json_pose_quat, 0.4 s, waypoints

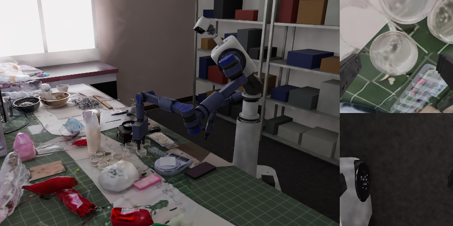R 269 -432 -268, 24 -2 -97, -1 -100 2, 82. L 606 477 60, 0 0 -100, -9 -100 0, 68. Base. Head 26 61. Camera 180 2027 839, 15 -93 -34, -99 -16 0
{"right": {"position": [0.269, -0.432, -0.268], "rotation": [0.010, 0.993, -0.006, 0.119], "gripper": 0.082}, "left": {"position": [0.606, 0.477, 0.060], "rotation": [0.001, 0.999, -0.043, 0.001], "gripper": 0.068}, "base": [0.000, 0.000, 0.000], "head": [0.454, 1.064]}

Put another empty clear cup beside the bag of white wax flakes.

{"right": {"position": [0.270, -0.432, -0.267], "gripper": 0.081}, "left": {"position": [0.604, 0.481, 0.052], "rotation": [0.001, 0.999, -0.044, 0.000], "gripper": 0.072}, "head": [0.452, 1.062]}
